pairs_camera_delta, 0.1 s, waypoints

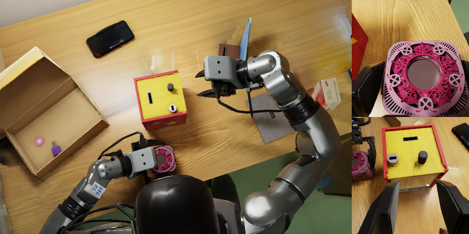R 57 -73 775, -78 16 60, -6 -98 19, 36. L -31 112 894, 83 -7 55, 21 96 -19, 80. Camera 942, 0 -19 -98

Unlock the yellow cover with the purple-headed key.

R: position x=+0 y=+0 z=+0 rotation rx=+0.0 ry=-0.1 rz=-0.2 grip=-1 | L: position x=-2 y=-3 z=-1 rotation rx=+0.4 ry=-0.6 rz=-1.0 grip=+1
